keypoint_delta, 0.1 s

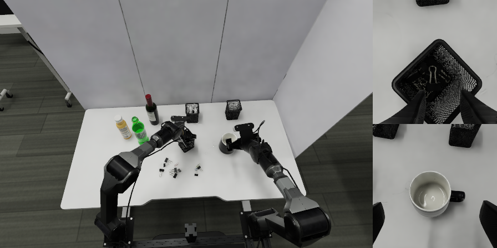R 219 840 437, -14 75 64, 98 1 21, 99. L -28 916 487, 22 92 33, 97 -17 -17, 34. Camera 1040, -2 85 53, 100 2 0

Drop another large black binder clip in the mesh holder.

R500500500496500499504500501 L499500502507498501498501503
